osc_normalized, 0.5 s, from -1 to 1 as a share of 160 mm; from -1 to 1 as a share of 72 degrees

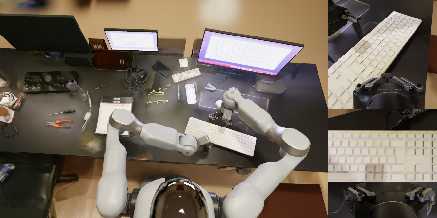R 451 -284 48, -19 6 -98, 28 96 0, 102. L 325 -246 59, 20 -61 -77, -95 -32 0, 0. Camera 59 35 1282, 37 2 -93, 5 -100 -1

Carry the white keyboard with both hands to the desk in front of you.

[0.005, 0.063, 0.028, 0.005, 0.005, -0.090, -1.00, 0.015, 0.135, 0.031, 0.003, 0.002, -0.044, 1.00]
